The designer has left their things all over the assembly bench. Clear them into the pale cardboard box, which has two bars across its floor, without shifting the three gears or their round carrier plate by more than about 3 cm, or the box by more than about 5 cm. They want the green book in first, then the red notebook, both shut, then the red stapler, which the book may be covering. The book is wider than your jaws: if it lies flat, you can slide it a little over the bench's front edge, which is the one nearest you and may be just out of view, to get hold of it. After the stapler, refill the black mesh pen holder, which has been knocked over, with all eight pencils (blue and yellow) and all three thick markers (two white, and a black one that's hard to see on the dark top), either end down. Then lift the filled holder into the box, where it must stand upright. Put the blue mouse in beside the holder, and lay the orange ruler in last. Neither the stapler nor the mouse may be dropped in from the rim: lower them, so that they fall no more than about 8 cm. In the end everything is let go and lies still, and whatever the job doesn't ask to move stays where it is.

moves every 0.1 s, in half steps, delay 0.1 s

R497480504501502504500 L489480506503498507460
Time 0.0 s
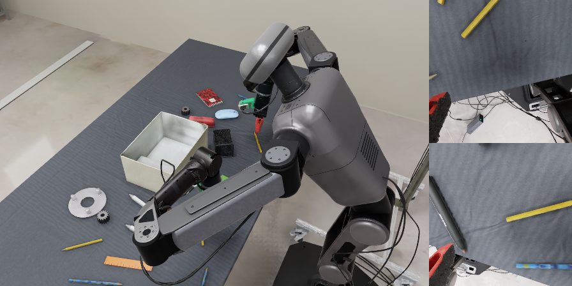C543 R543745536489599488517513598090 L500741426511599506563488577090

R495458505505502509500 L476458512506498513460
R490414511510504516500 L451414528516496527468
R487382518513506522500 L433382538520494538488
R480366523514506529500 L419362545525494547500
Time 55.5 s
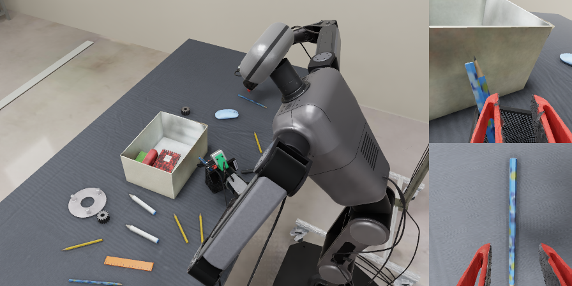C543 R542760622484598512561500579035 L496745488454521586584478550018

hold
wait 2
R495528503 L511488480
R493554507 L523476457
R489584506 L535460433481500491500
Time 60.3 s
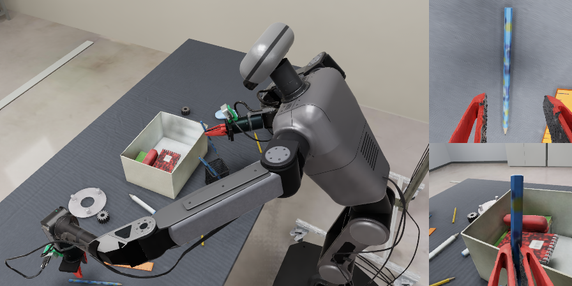C543 R491720495402513486487514598006 L400760386500600500508500600036

R506542463501494508495
R519570483
R521580497
R524584500
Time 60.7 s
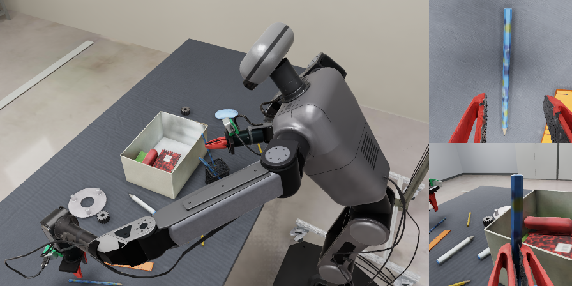C543 R492725487402505481482514597006 L400760386500600500508500600036

R524582500
R518568499
R514552502
R506524503502500498514
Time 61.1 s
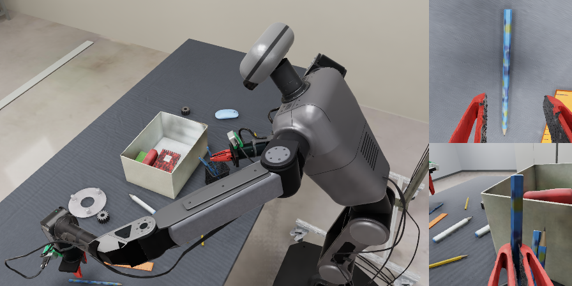C543 R497741486402506482483514598006 L399760386500600500507500600036

R501510504502500498513
R497500504502500500510
hold
hold
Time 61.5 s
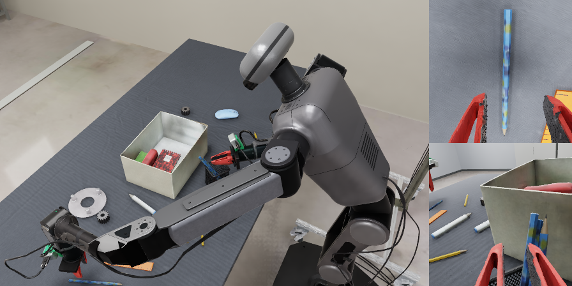C543 R497743486402507482483514598018 L399760386500600500507500600036

hold
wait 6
R516496503 L501528496
R530492505 L499556494
R555474511499500492500 L503586492
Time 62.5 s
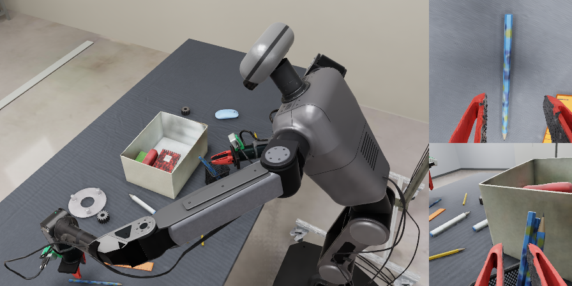C543 R498743487402507482483512598018 L398763385499600501507499600036

R573462514501500482500 L507604497497500495500
R567456513503500472500 L510582502
R553458509503500468500 L513556510
R534462502500500478500 L507526509500502498464
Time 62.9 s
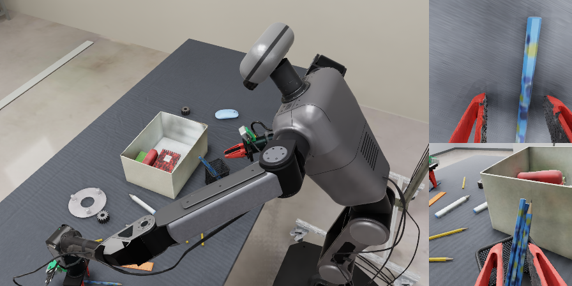C543 R511738490404523483485510598018 L399778383500600500506500600036

R520468499496500487500 L502510502500502498464
R509482497 L504506503500502498479
R501486496 L505506507500500498495
R499494496 L505506507500502500495
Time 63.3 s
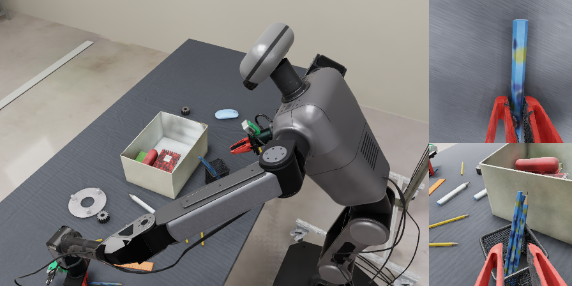C543 R515735490407532484487511598018 L398779383500600500506500600006

R499494496 L505506507500502500495
R498494498 L505506505
R500494498 L504506503
R500494498 L504504503
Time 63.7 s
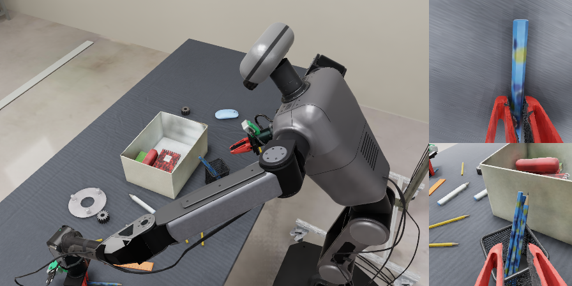C543 R515734490407532483487512598018 L398779383500600500507500600006

L504504503
L504504503
L504504503
L504504501
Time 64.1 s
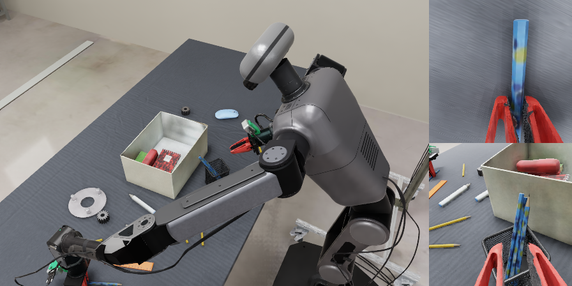C543 R515734490407532483486512598018 L398779384500600500507500600006

L504504501
R507514509502494490518 L504480501
R515528519502490478518 L504458503
R527552543504484454511 L511430510
R539574557507478436500 L512406514
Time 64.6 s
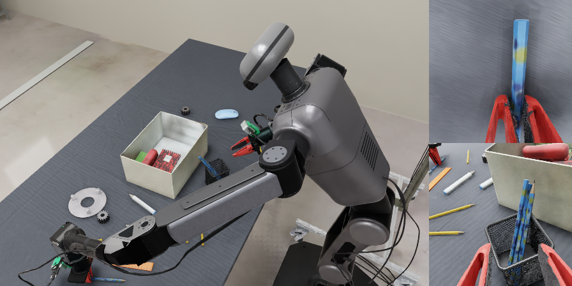C543 R517738490413544476482516597035 L401777388502600501508499600006

R541570568513482431500 L534406540501502506495
R545568568516488428500 L554414564501502508495
R541554556516490426500 L572420579501504506495
R531546548519492424500 L573420583501506506495
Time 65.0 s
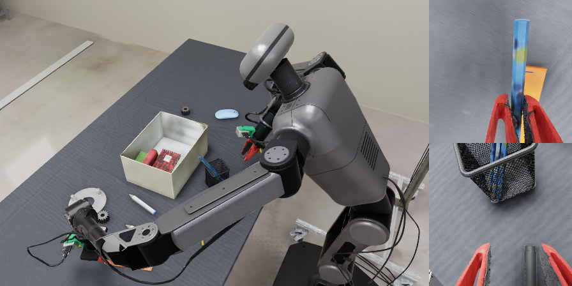C543 R529753500452583471478521595036 L412764400501600502507498600006

R511528534517490434500 L572420589505508509495
R497514518511490445500 L572422589508508513495
R490506509508492463500 L574424589513510516495
R488502502504496476500 L578426590517512519495
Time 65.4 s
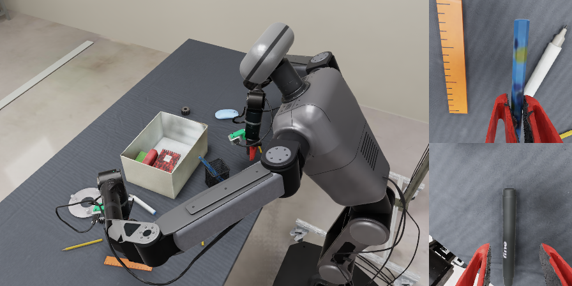C543 R534759507496598479480520596036 L431752420498600506512494599006

R492500499502498488500 L579428588524514524495
R494500501 L580430592530518527495
L585432589538520531495
L587434589543522535495
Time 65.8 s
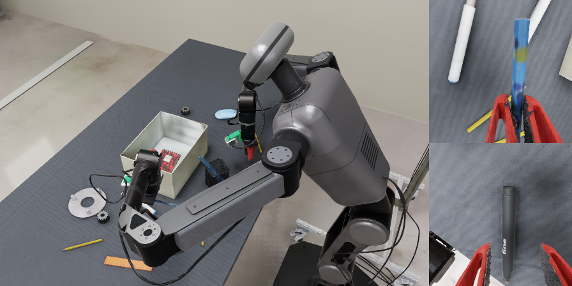C543 R533759506504598480480520596036 L449741440486596525523478595006

L593436586545522536495
L597442585547524536495
L598448593546526542495
L601454600545526546495
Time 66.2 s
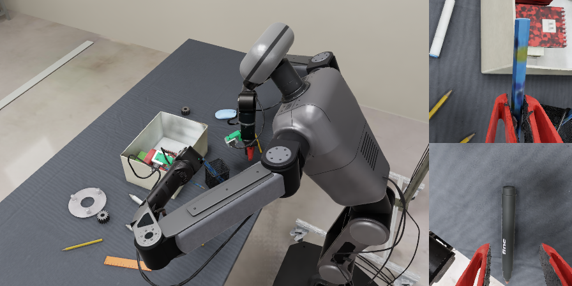C543 R533759507504598480480520596036 L467728459469575558545458579006

L595464613541528558495
L590474620536526567495
L579494608529520556495
L570508593523516542495
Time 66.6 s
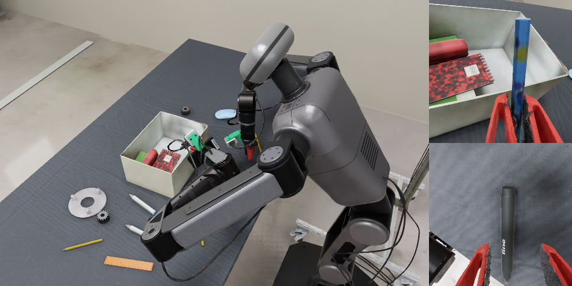C543 R533759507504598480480520596036 L482719480455537581576469557006

L542538552512506526495
L531562521506500511495
L520578499
L516586490
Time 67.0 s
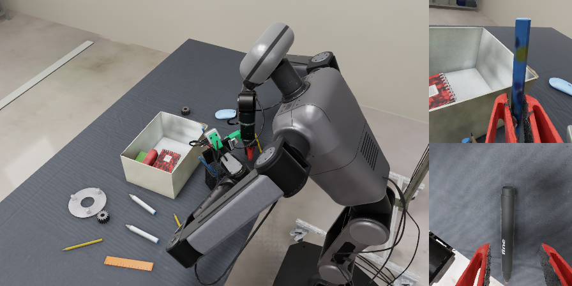C543 R533759507504598480480520596036 L492725490456521587584476548006

L512586488496496501495
L511588486495496503495
L504572487495496503495
L500556488493496503495
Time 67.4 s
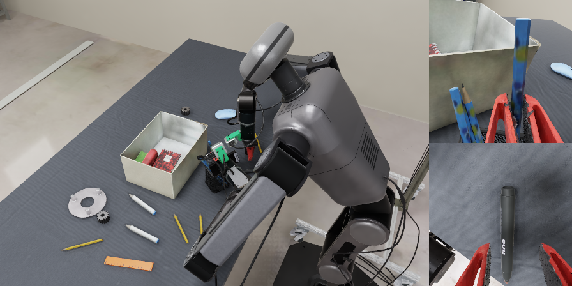C543 R533759507504598480480520596036 L498740490456521587584476548006

L491528492497498504514
L487510496499498504514
L483502495497496506510
L483500495497496506500
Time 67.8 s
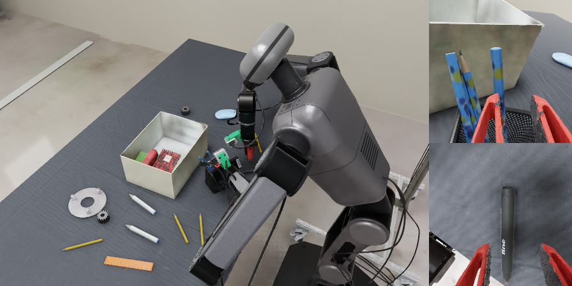C543 R533759507504598480480520596036 L499745489456522587584475548018

L483500495499496506500
L483500495499496506500
L486500498
L490500498
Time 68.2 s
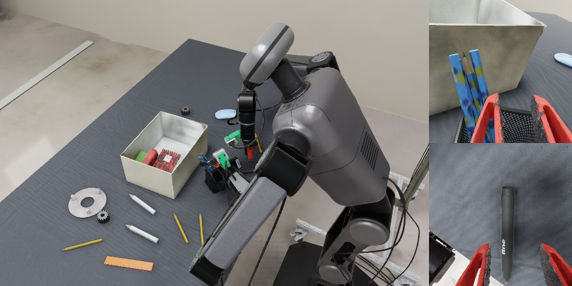C543 R533759507504598480480520596036 L499745489455522587584477549018

L494500499
L496500499
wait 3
R501526492 L510488477
R505550485500504500500 L521478457498502500500
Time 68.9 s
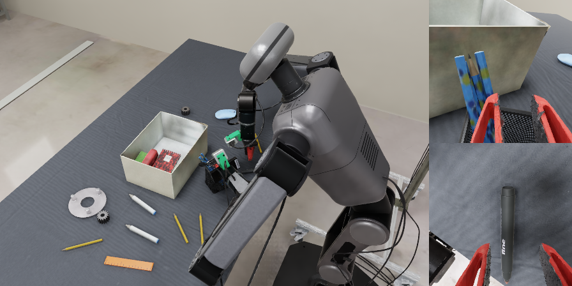C543 R532760507503598480480520596036 L498745488454521586584478550018

R512578476 L532462430482512489500
R515590472 L534452414463522480500
R511570480 L517448434470520485500
R511542486 L499454459483514495500
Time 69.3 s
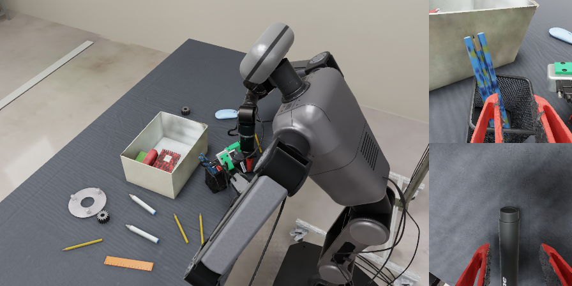C543 R533774503503598480482520596036 L504739475465539585586478545018

R501516492500500500463 L497478483492506499500
R496508497500502502463 L497484495
R501504496498500500477 L500496500
R503502496498500500485 L504496501
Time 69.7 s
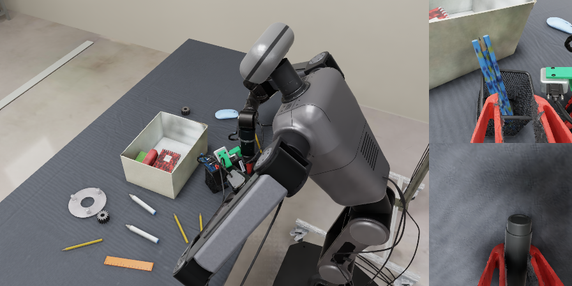C543 R533777503503598481482520596015 L503735472469545584588480543018

R503502496500500500485 L504496501
R503502496500500500485 L504496501
R502502498 L504498501
R503502496
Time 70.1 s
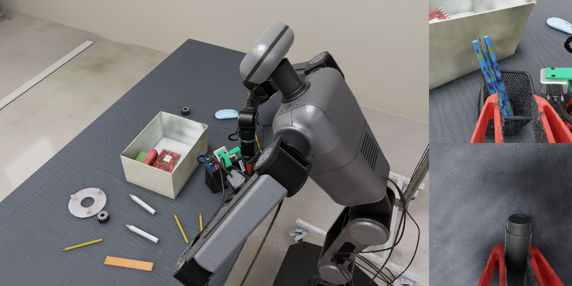C543 R533777503503598480482520596015 L503735472469544584588480543018

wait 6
R502478498 L493504495491512507524
R502452498 L485506491484522513524
R477410492492500521490 L459508481475536530513
R443382489488504547490 L443514474467550541500
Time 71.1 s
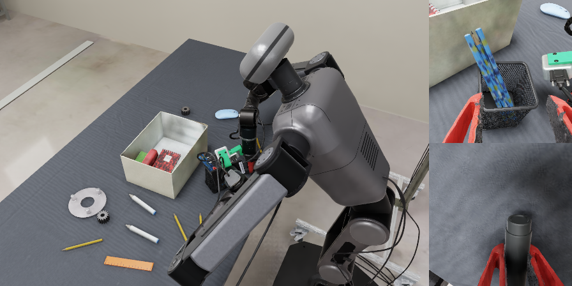C543 R534772501502598479483521596015 L505736471479550584594487532041

R420372483481506568490 L422518467462554546500
R410376481479506580490 L413518465464556547500
R408378479479508580490 L410516467466558545500
R411380473478508573490 L412516467466558543500
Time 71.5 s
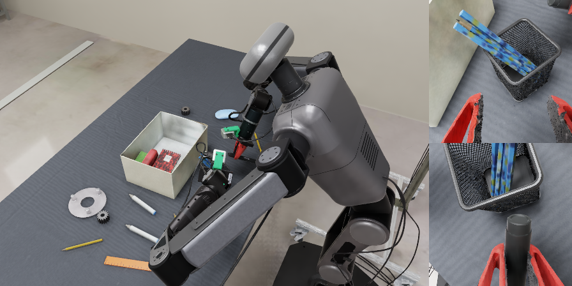C543 R516747497456584467477524594015 L496742465499567574597519484042

R408384469480506574490 L416516470469560539500
R404390466482504574490 L419518474469562538500
R422420469485500564490 L419520474469562538500
R436448471491498553490 L423522477470564536500
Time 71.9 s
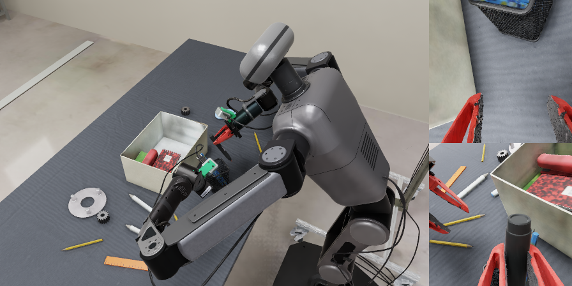C543 R499726493421549462470523593015 L485746458509582557574533441042

R468502483495500532490 L424522483470566534500
R494536485497500516490 L419522487472568534500
R516568490 L416522494473570530500
R521576495 L413524498473570528500
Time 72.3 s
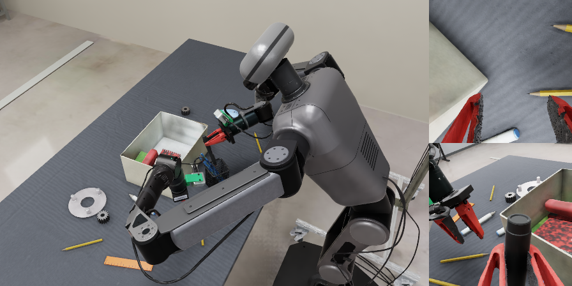C543 R492724487412523459463518591015 L468752452509595530518528406042

R525582496 L407522511476572524500
R524582500 L404522517474574520500
R520566501 L405520525479566515500
R516550503 L412518530482558511500
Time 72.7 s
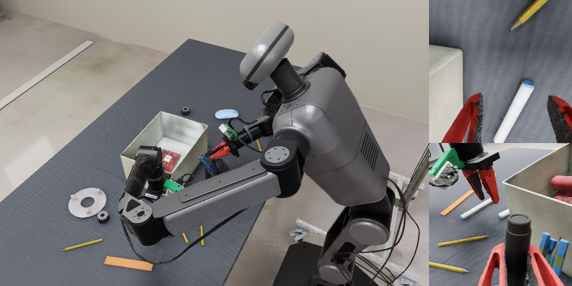C543 R496739485412523459463519591015 L449758451503600509462510408042

R508524503500500498514 L435512524487540506500
R502508502500500498513 L458506521491524503500
R498498502500500500510 L480502513496512501500
R498498502 L491498507
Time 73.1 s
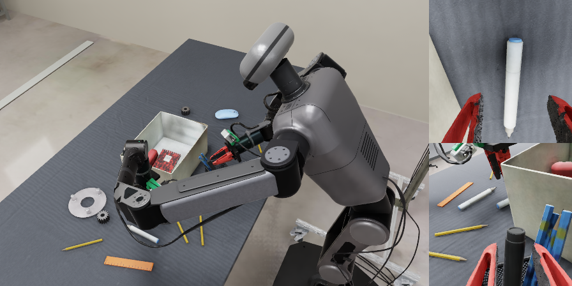C543 R498744486412524459463518591026 L438760454501600500438501422042

L495498503
L496498499
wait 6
R520490511 L505526495
R541478519 L510552489500498500500
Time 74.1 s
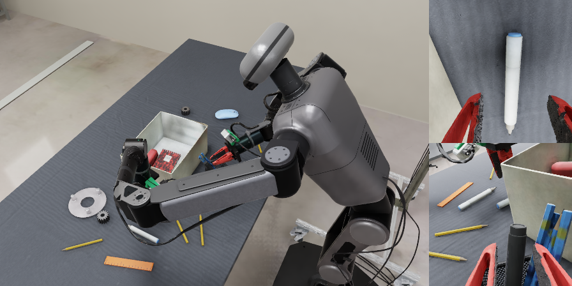C543 R498744486412524459463518591027 L437760455500600500437500422042

R565458533509500483500 L514584488
R581448540518502464500 L516602488
R560444528513500470500 L515580492
R534456514509498483500 L515554496
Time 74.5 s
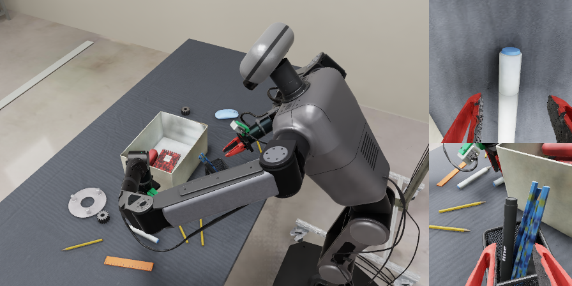C543 R511737492417541462467518592027 L438774453500600499438499421042

R513480508505498493500 L508524501500500498460
R504486499 L504510503502500500460
R502494500 L504506503502500500473
R502496498 L504506501502500500486
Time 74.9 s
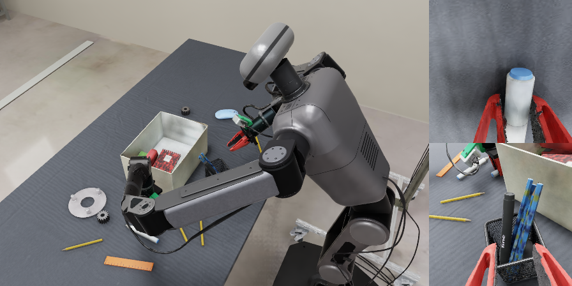C543 R513734494420547463468517593027 L439778453500600499438500421016

R500496498 L502506500500500500486
R500496498 L502506500500500500486
R500496498 L502506500
L504504501
L504504501
